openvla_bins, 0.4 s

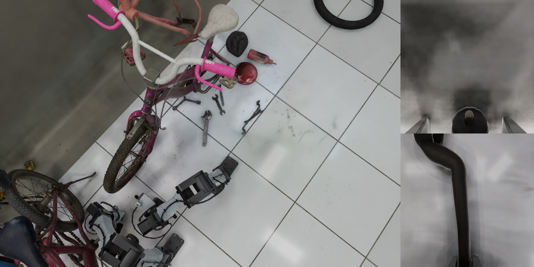R -239 349 1362, -38 -9 92, 59 -79 17, 7. L -423 490 1333, -12 66 74, 96 26 -8, 43. Camera 1420, -1 -23 -97

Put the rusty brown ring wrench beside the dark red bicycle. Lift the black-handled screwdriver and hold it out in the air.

128 128 128 128 128 128 0 127 128 128 128 127 128 0
